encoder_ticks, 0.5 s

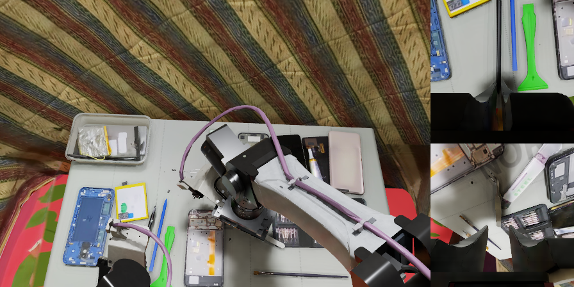R joints 37 105 72 -57 1 -28, 246 -66 52, 1 -1 -100, 91 -42 1, 32. L joints -39 25 10 -37 -20 -23, 148 167 20, 66 -10 -74, -16 -99 -1, 5. Camera 38 22 784, 46 1 -89, 4 -100 1
2473,3241,2865,1399,2058,1731,32,1602,2335,2161,1628,1825,1789,5

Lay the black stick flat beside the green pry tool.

2471,3252,2867,1399,2052,1728,32,1602,2335,2161,1628,1825,1789,0
